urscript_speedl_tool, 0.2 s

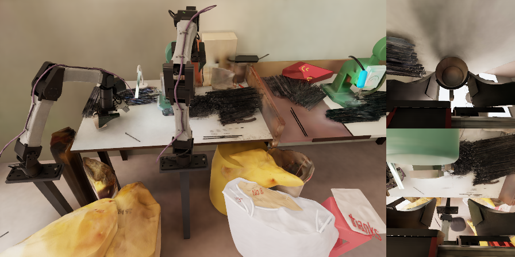R -20 502 922, -5 88 47, 100 1 7, 87. L -475 780 895, -19 98 -9, 45 1 -89, 74. Camera 818, 0 68 73, 100 0 0

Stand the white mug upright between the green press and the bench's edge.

speedl(in_tool([0.000, 0.000, 0.000, 0.00, 0.00, 0.00]), a=5) # right
rq_move(0) # right
speedl(in_tool([-0.046, 0.024, -0.130, -0.02, 0.59, -0.01]), a=5) # left
rq_move(90) # left
